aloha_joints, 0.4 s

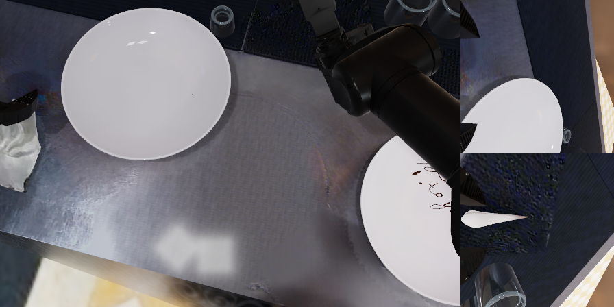R joints -113 -13 126 -67 -119 38 -31, 700 -107 65, 70 -9 -70, 37 -80 47, 50. L joints -6 45 33 -127 14 80 -56, 471 437 112, 75 -32 -58, -38 -92 1, 94. Camera 154 0 872, 32 7 -94, 21 -98 0
[-0.107, 0.790, 0.571, -2.211, 0.252, 1.400, -0.976, 1.00, -1.971, -0.221, 2.195, -1.163, -2.079, 0.670, -0.535, 0.53]

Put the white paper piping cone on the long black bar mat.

[-0.107, 0.790, 0.571, -2.211, 0.252, 1.400, -0.976, 1.00, -2.019, -0.278, 2.118, -1.247, -2.097, 0.736, -0.601, 0.53]
